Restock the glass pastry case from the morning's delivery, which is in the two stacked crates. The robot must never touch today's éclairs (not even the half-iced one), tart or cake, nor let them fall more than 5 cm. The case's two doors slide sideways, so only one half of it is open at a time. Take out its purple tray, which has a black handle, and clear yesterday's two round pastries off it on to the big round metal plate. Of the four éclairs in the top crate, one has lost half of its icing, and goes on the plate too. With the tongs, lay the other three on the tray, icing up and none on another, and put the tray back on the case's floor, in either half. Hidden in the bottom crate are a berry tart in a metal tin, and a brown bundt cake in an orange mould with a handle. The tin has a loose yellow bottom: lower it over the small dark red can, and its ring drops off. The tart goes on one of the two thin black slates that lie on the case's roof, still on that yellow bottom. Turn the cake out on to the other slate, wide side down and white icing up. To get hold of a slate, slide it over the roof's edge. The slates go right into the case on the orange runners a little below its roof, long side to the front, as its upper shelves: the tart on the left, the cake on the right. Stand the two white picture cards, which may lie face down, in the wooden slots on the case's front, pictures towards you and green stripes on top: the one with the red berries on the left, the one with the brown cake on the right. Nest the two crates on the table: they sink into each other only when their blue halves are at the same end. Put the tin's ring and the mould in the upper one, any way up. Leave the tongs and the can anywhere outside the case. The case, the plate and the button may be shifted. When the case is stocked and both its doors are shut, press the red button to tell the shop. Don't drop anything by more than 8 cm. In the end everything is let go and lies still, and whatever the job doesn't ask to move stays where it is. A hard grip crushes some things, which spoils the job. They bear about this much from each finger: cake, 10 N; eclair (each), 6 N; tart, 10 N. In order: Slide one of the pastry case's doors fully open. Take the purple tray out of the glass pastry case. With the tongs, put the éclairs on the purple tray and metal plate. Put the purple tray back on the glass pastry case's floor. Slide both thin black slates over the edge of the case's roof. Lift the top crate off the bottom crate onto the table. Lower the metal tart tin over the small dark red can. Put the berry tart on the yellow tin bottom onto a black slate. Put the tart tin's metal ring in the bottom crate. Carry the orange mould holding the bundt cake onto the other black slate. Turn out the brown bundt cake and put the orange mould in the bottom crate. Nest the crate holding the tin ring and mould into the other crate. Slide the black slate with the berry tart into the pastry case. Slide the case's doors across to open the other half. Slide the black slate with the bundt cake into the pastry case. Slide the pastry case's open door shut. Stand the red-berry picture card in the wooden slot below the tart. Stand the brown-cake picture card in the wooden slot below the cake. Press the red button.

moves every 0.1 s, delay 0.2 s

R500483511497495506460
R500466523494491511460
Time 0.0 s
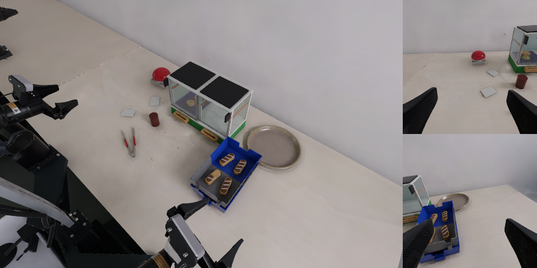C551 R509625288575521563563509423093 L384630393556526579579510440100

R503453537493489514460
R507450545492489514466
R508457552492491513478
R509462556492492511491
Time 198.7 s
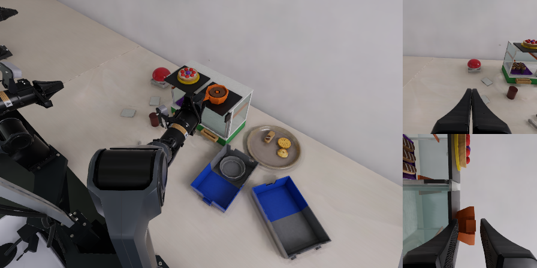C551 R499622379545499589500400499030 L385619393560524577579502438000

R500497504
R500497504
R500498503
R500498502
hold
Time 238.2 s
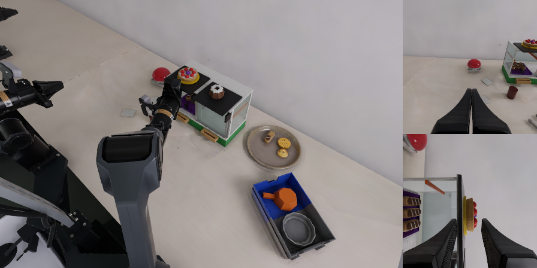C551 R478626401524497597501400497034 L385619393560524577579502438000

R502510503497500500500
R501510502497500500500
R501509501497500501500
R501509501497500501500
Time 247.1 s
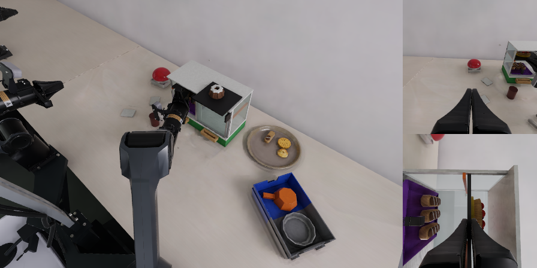C551 R484643411525500597499400500005 L385619393560524577579502438000

R501501503
R501501503
R501501503
R501501502
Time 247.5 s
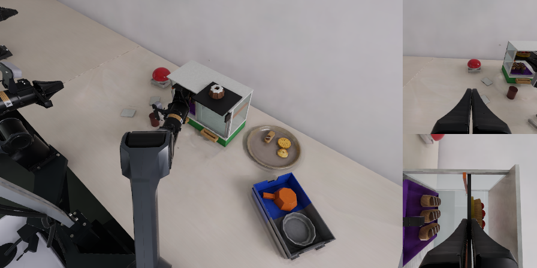C551 R484643412525500597500400500005 L385619393560524577579502438000

hold
hold
hold
R500500500501499499516
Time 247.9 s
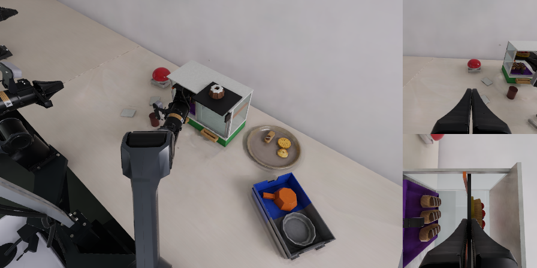C551 R485644412525501597501400500005 L385619393560524577579502438000

R500500500501500499516
R500499500501500500512
R500503499
R500505499
R500505499
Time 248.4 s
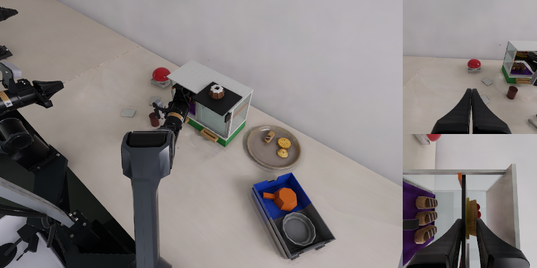C551 R484642413524499597500400499019 L385619393560524577579502438000

R500504499
R500504499
R501503499
R499504491
R497505484498500500500
R494504475
R492499472
R492494479
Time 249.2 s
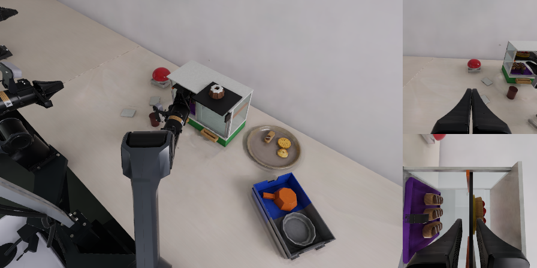C551 R484646407525502597500400502019 L385619393560524577579502438000

R493494481
R494494482
R495495482
R495495485
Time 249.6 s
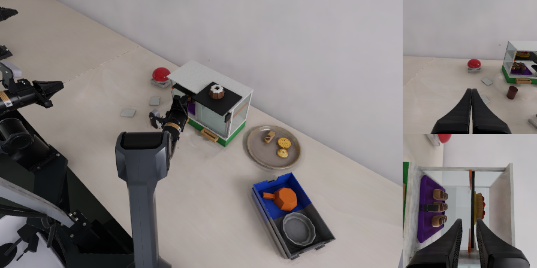C551 R482645401525501597500400501019 L385619393560524577579502438000

R496495489
R496495491
R496496491
R496496490
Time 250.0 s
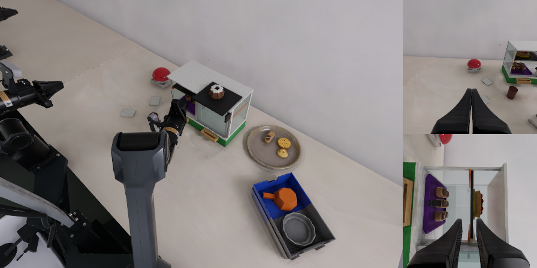C551 R482645398525501597500400501019 L385619393560524577579502438000

R496496490
R497496491
R497496494
R498496496
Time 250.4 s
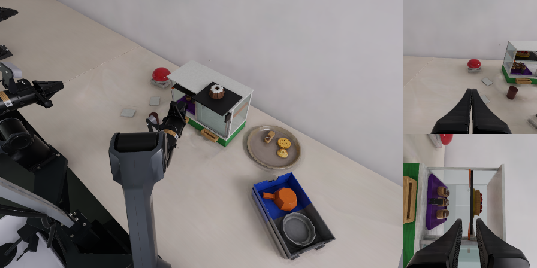C551 R481645395525501597500400501019 L385619393560524577579502438000

R498496498
R498496498
R498496498
R498496498
R499496499
R500498499
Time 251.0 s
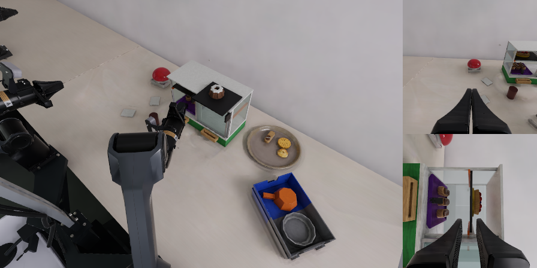C551 R480644394525500597500400500019 L385619393560524577579502438000

hold
hold
hold
hold
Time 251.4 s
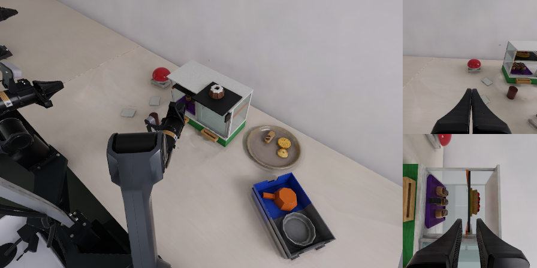C551 R480644394525500597500400500019 L385619393560524577579502438000

hold
R510500490498501501481
R521500479496501501481
R528501472495502501492
R533501469495502501500
R531501469495502501500
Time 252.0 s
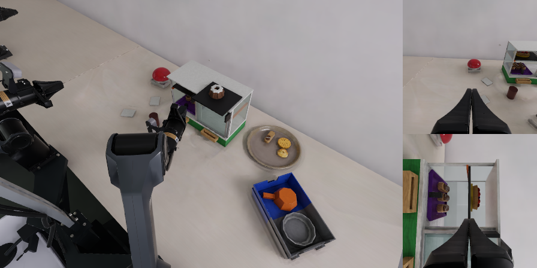C551 R486643387527504596501400504000 L385619393560524577579502438000

R529500469495502501500
R531497472495502501500
R534496474496503502500
R535496476495503502500
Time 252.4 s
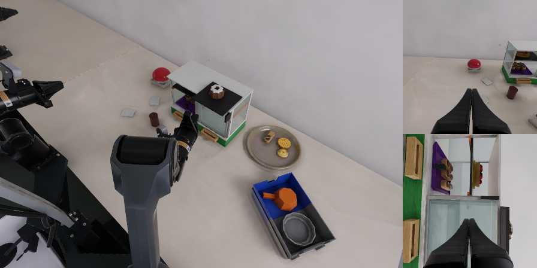C551 R495642378530508595503400507000 L385619393560524577579502438000

R535497476495503502500
R535497476495504501500
R532498477495504501500
R534498479495504501500
